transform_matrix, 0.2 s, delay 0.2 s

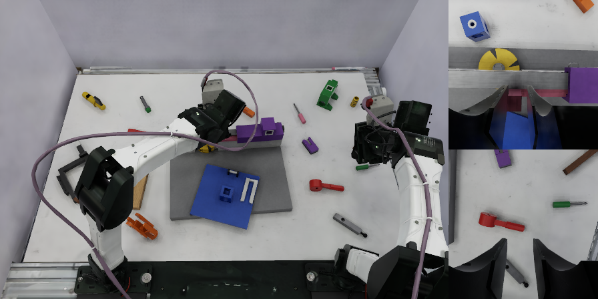R 278 -349 200, 63 13 -77, 19 -98 -1, 30. L 390 36 150, 73 4 -69, 9 -99 4, 22. Camera -168 9 954, 52 0 -86, -1 -100 0
right matrix: 0.755 0.193 0.627 0.278 0.141 -0.981 0.132 -0.349 0.640 -0.011 -0.768 0.200; gripper: 0.030
left matrix: 0.680 0.092 0.727 0.390 0.092 -0.995 0.040 0.036 0.727 0.040 -0.685 0.150; gripper: 0.022

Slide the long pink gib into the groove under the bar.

right matrix: 0.756 0.193 0.626 0.278 0.141 -0.981 0.132 -0.349 0.639 -0.011 -0.769 0.200
left matrix: 0.700 0.090 0.709 0.383 0.067 -0.996 0.060 0.027 0.711 0.006 -0.703 0.146; gripper: 0.021
